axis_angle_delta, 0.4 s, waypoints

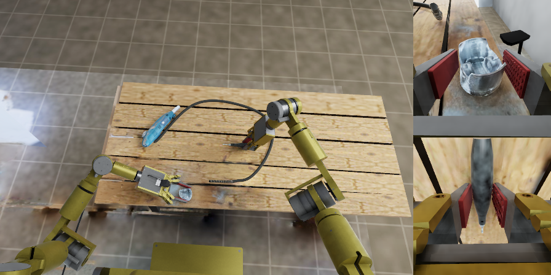R 616 -196 29, 0 34 -94, -100 1 0, 24. L 380 47 32, -16 -87 -46, -98 18 0, 53. Camera 62 -40 1196, 45 1 -90, 5 -100 1

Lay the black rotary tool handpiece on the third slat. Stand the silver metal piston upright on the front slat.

right position: 0.0 0.0 -0.4; rotation: -0.34 0.01 0.94 0.7; gripper: 1.3
left position: 0.0 0.0 -0.5; rotation: -0.81 0.00 0.59 0.5; gripper: 4.2
